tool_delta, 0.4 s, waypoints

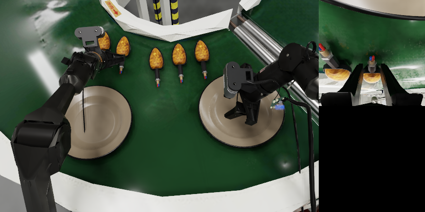R 104 767 393, -56 83 0, -7 -4 -100, 53. L -264 832 622, -5 75 66, -100 -1 -6, 29. Camera 856, -9 88 46, 100 10 0

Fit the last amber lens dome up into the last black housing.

R521507487502501507503 L495502482500503500501
